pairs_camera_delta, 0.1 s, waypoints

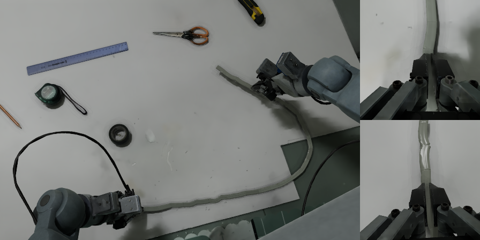R 215 -95 1243, -43 0 90, 53 -81 26, 6. L -106 243 1155, 50 16 85, 21 93 -30, 6. Camera 1194, 0 -30 -95

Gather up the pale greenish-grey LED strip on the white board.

R: position x=-62 y=+25 z=-7 rotation rx=-0.1 ry=-4.2 rz=-13.9 grip=-6 | L: position x=+46 y=-24 z=+6 rotation rx=+0.4 ry=+0.2 rz=+1.2 grip=-6
